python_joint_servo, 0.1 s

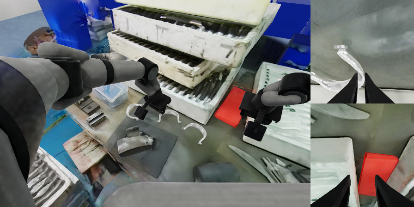R joints -50 92 -60 -137 -41 -14 -62, 392 -256 135, 23 -13 -97, 51 86 1, 34. L joints -63 17 -75 -67 -112 -53 12, 515 31 30, 6 -27 -96, 72 68 -15, 9. Torso joints 550. Base. Camera 66 59 541, 70 0 -72, 1 -100 0
right.servo_j([-0.872, 1.604, -1.053, -2.389, -0.720, -0.245, -1.081])
right.gripper.move(0.034)
left.servo_j([-1.100, 0.305, -1.314, -1.164, -1.954, -0.931, 0.215])
left.gripper.move(0.009)
torso.move(0.550)
base.move(0.000, 0.000, 0.000)

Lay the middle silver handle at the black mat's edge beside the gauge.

right.gripper.move(0.035)
left.servo_j([-1.117, 0.318, -1.314, -1.189, -1.929, -0.944, 0.198])
left.gripper.move(0.000)
